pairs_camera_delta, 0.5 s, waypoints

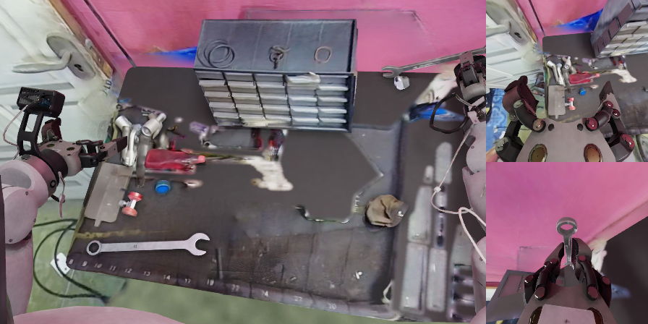R 428 -197 865, 5 -85 52, 66 42 62, 13. L -269 -50 824, 31 -47 82, 95 14 -28, 121. Camera 871, -18 -41 -89

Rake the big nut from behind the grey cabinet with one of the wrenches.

R: position x=-7 y=+0 z=-3 rotation rx=+0.5 ry=-3.0 rz=+2.3 grip=-13
